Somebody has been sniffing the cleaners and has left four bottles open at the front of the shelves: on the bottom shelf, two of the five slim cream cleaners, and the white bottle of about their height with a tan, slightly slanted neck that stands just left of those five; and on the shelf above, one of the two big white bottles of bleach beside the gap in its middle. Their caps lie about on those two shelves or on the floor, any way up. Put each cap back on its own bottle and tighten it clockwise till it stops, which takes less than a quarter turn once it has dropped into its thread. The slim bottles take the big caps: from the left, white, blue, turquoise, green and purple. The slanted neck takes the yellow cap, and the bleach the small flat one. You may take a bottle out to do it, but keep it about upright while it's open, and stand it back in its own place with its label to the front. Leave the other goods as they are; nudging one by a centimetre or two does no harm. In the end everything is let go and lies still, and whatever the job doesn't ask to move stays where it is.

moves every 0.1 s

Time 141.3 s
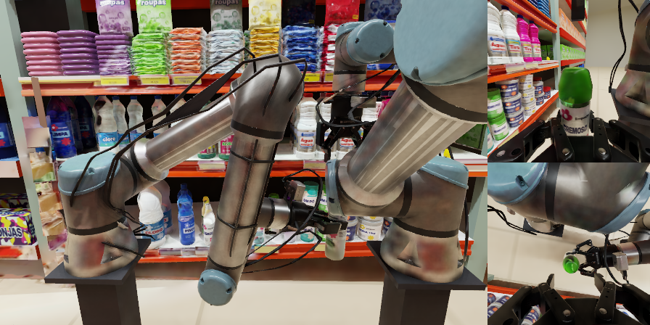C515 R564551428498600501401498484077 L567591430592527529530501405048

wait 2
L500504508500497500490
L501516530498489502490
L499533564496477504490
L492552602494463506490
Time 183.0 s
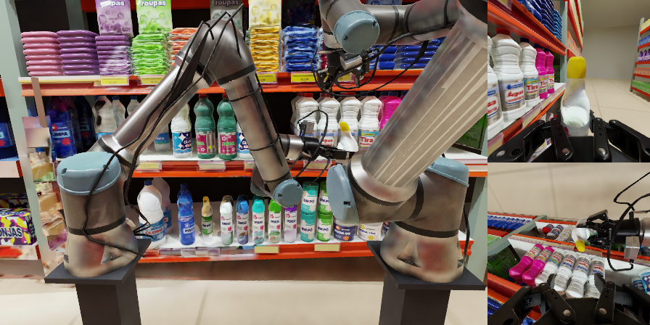C515 R578506472532572561407534509076 L587554476597516518519498402048

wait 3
L498507504500498500490
L490524517500493501490
L476550535500485501490
L455580554500476501490
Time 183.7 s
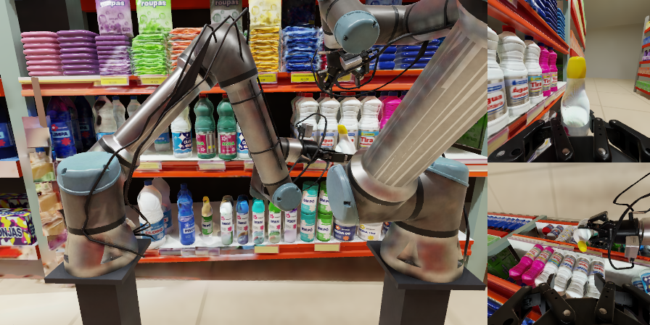C515 R578506472532572561407534509076 L585559479596516523524498403048

L429606570500467501490
L436590559500472501490
L413601563500467501490
L431574545500475500490
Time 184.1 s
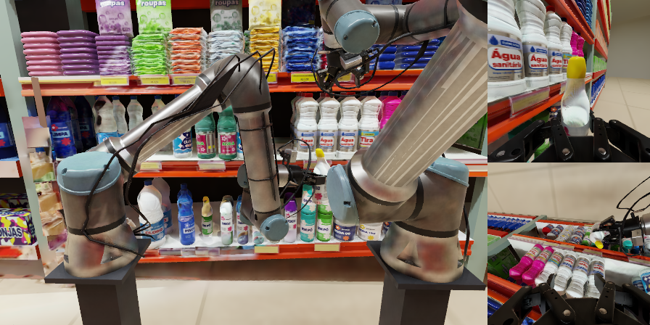C515 R578506472532572561407534509076 L570582495587517546547499412048

L404586550500470500490
L423565537500477500490
L394577541500470500490
L416558529500477500490
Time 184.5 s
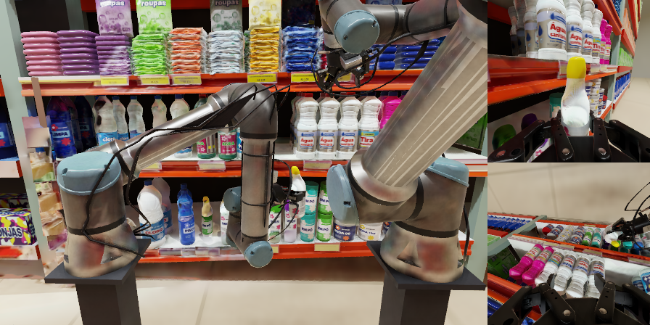C515 R578506472532572561407534509076 L550600505575517564565499424048

L388567531501472500490
L412550521501478500490
L389556521501474499490
L378554517501473499490
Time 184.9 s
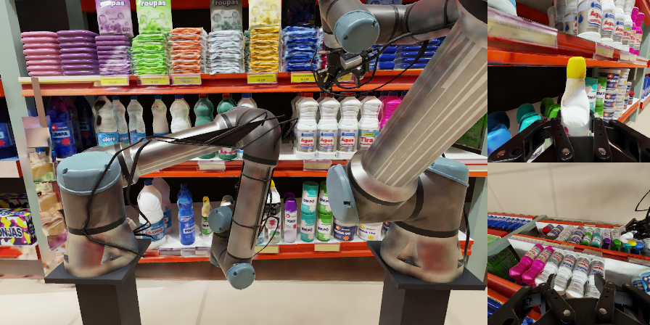C515 R578506472532572561407534509076 L526613511560516578579499439048

L400543512501478499490
L403538508501479499490
L423528504501484500490
L445519502501489500490
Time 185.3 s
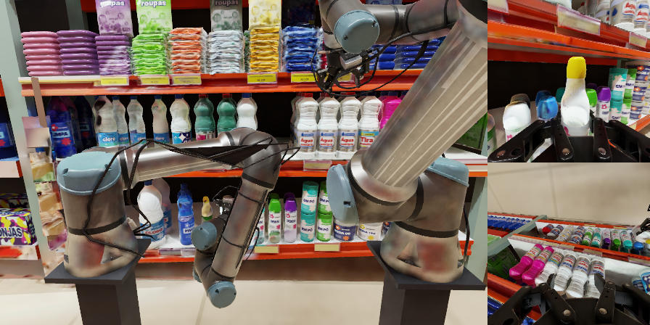C515 R578506472532572561407534509076 L503623514546515588589498454048

L465512501500493500490
L480507501500496500490
L489504500
L494502500
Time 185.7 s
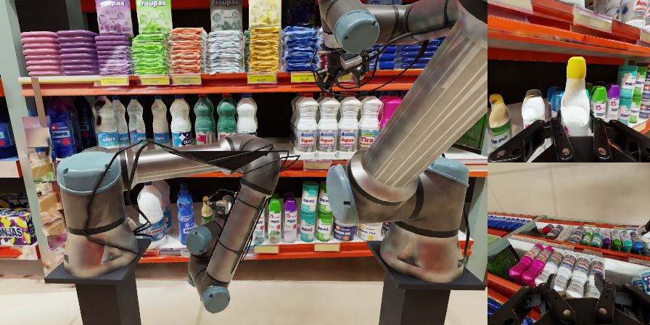C515 R578506472532572561407534509076 L497625514542514590591498458048

L496502500
L497501500
hold
hold
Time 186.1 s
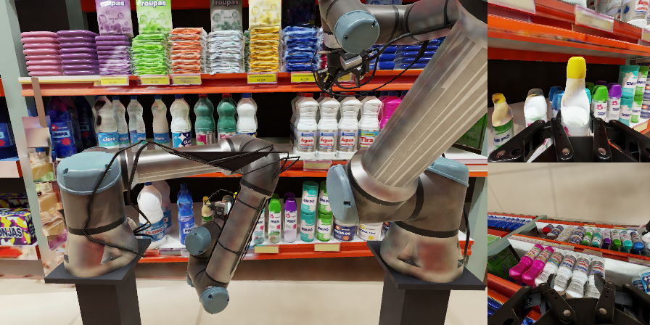C515 R578506472532572561407534509076 L496625514541515590591498458048

hold
L490502504500497500490
L464508511500488501490
L429515519500477501490
L398519522500467502490
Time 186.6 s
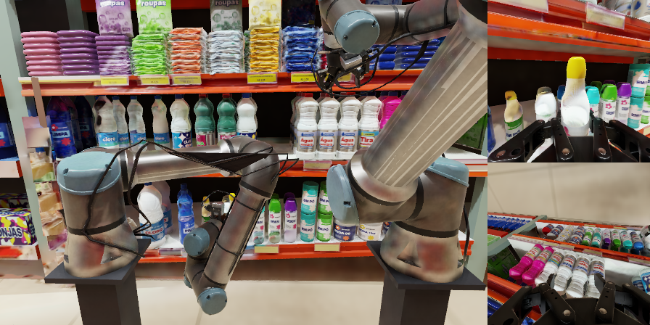C515 R578506472532572561407534509076 L488627516533515593594499467048

L384519519501463502490
L395515513501467502490
L424510507501477501490
L453506503501486501490
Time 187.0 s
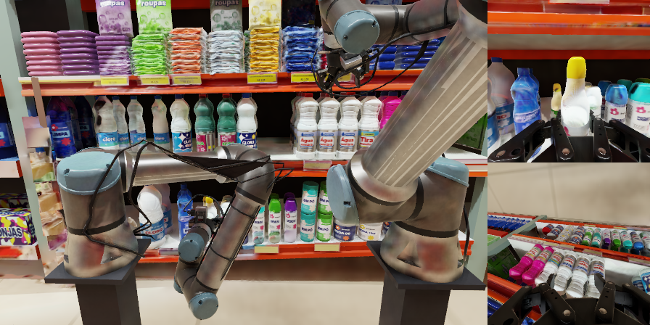C515 R578506472532572561407534509076 L464631520507515599600501493048

L476503501501493501490
L489501500500496500490
L496501500
hold
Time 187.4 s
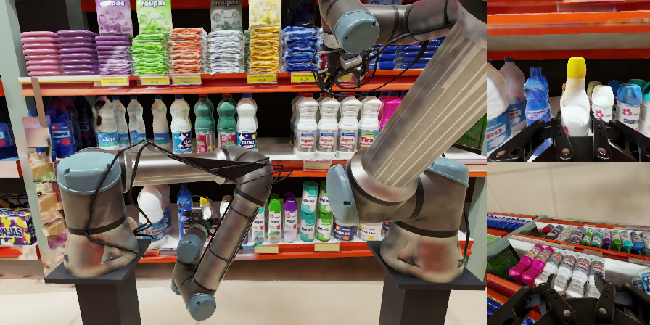C515 R578506472532572561407534509076 L459631521502514599600501498048

hold
hold
hold
hold
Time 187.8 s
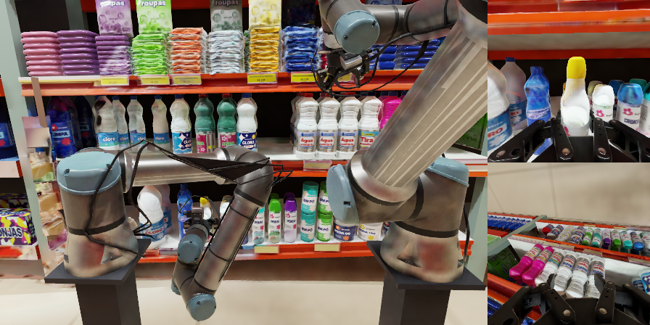C515 R578506472532572561407534509076 L459631521501515599600501498048

L503511512
L505534540499500500490
L505553570498500501490
L501555579
L499543565
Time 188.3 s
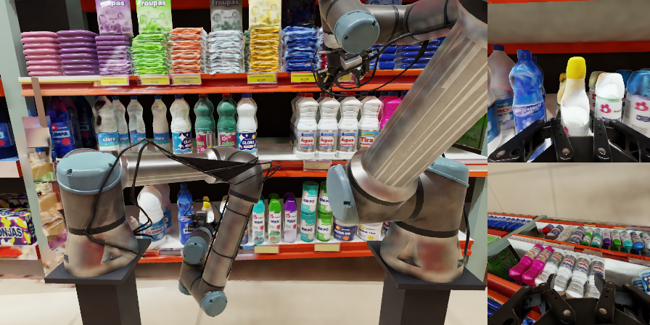C515 R578506472532572561407534509076 L461641533501516599600501498048

L498527545
L498514526
L498507513
L499503506
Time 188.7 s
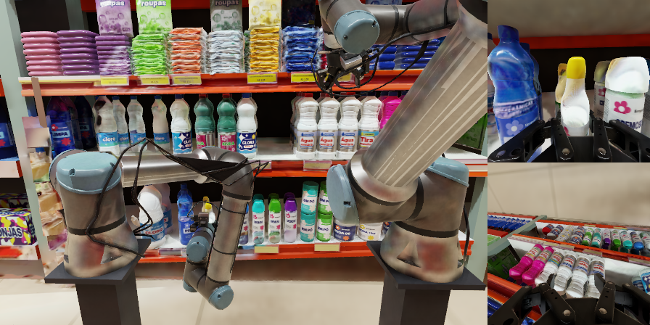C515 R578506472532572561407534509076 L461646541501517599600501498048

L499502503
hold
hold
hold
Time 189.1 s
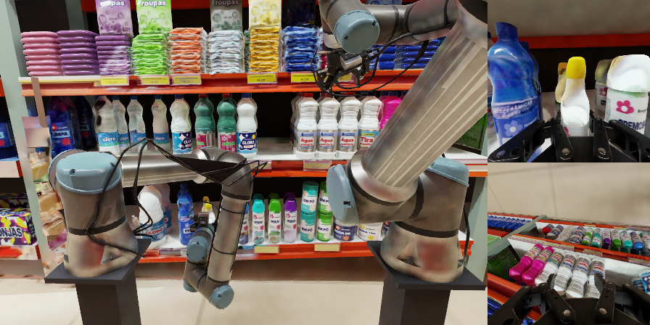C515 R578506472532572561407534509076 L461647542501516599600502498048

L500500499500500500517
L500499499500500500517
L500499499500500500517
L500499499500500500517
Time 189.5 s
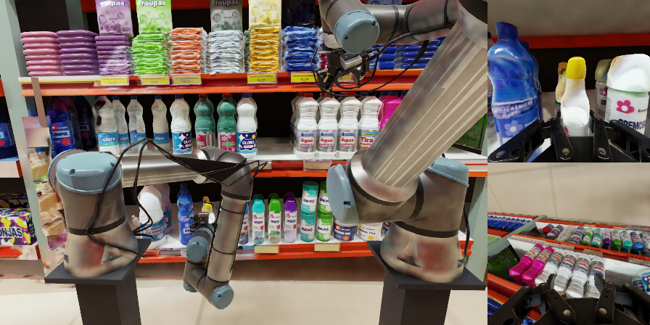C515 R578506472532572561407534509076 L460647542501516599600502498057

L500499499500500500516
hold
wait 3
L502501491
L504504468499500499500
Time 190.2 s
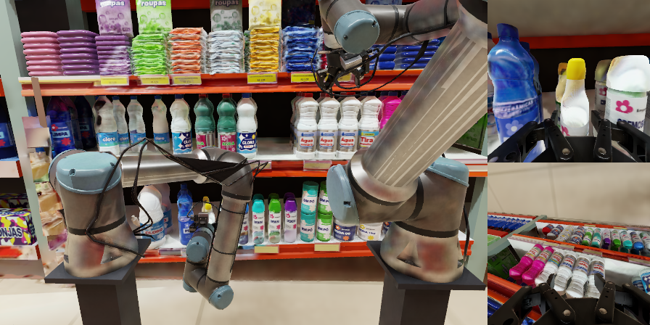C515 R578506472532572561407534509076 L461646541501516599600502498065

L504503441
L501500419
L496492414
L493488426501500501500
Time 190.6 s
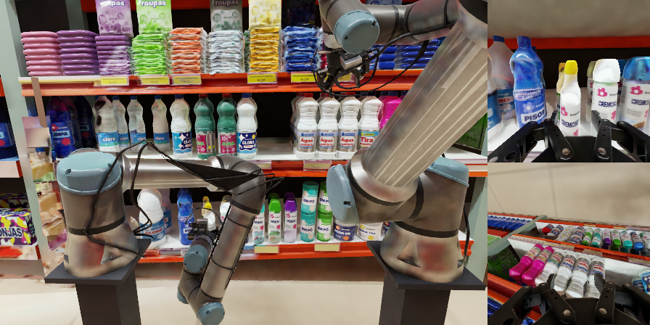C515 R578506472532572561407534509076 L462647525501517598600501498065

L493489449
L494492469
L496495484
L497498492
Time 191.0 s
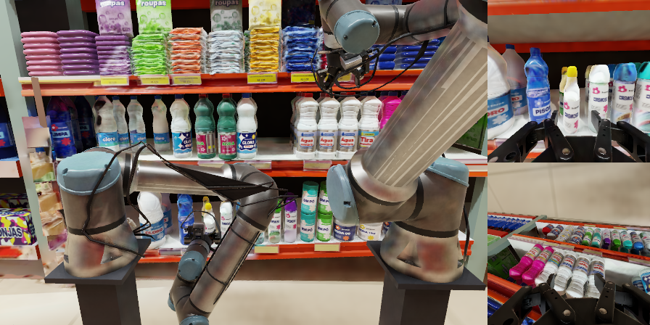C515 R578506472532572561407534509076 L460644515501516599600501498065

L498500496
L499501498
hold
hold
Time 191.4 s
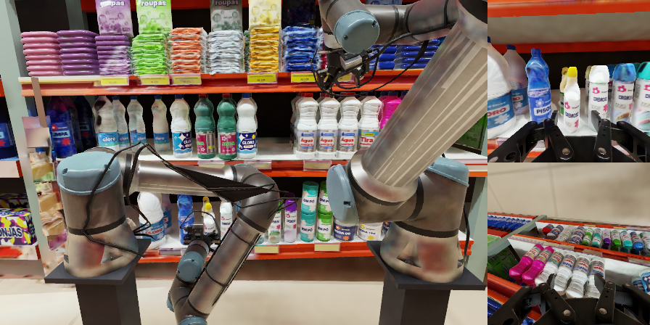C515 R578506472532572561407534509076 L460644514501516599600502498065

hold
hold
hold
hold
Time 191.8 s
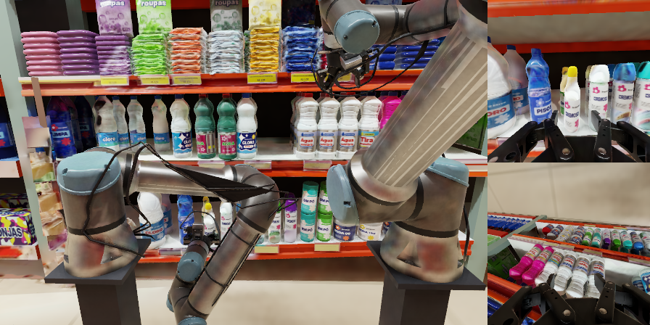C515 R578506472532572561407534509076 L460644514501516599600502498065

hold
hold
hold
hold
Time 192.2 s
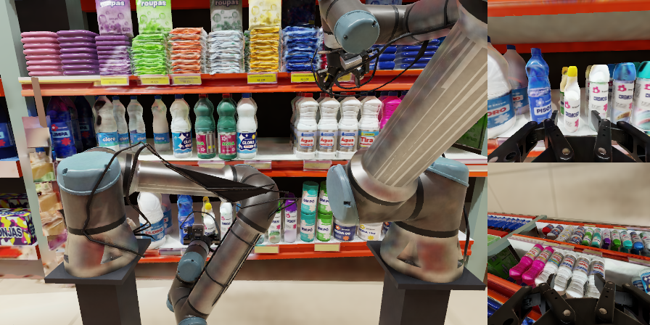C515 R578506472532572561407534509076 L460644514501516599600502498065

hold
hold
hold
hold
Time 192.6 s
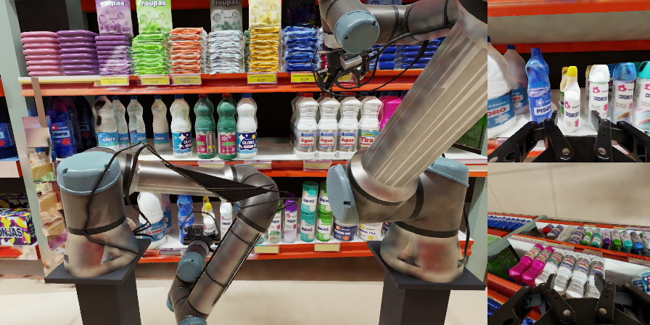C515 R578506472532572561407534509076 L460644514501516599600502498065

done
